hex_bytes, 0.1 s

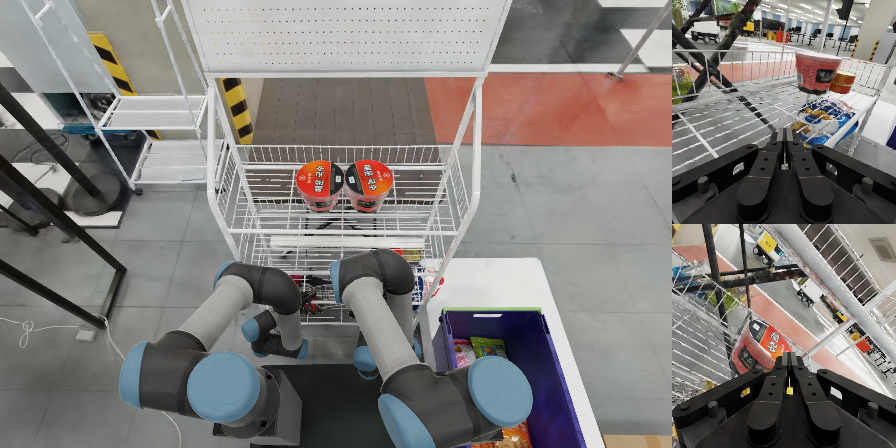R 153 1249 532, 26 19 95, 72 -69 -5, 1. L -109 1386 564, 76 25 60, 64 -13 -75, 1. Camera 1817, -1 84 54, 100 1 0

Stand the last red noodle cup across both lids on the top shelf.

7E880081B7FF8047E5FFF80A80D83E800800800FE1
